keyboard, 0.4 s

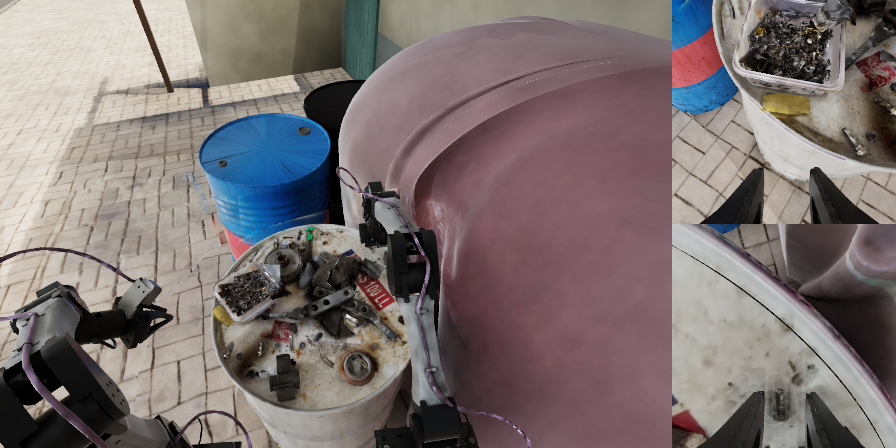R 110 807 687, 0 97 23, 100 -1 6, 20. L -404 672 369, 50 67 54, 77 -6 -64, 23. Camera 834, -1 72 70, 100 2 0

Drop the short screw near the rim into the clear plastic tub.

R> a2 f5 s5 k1 j1 L> x1
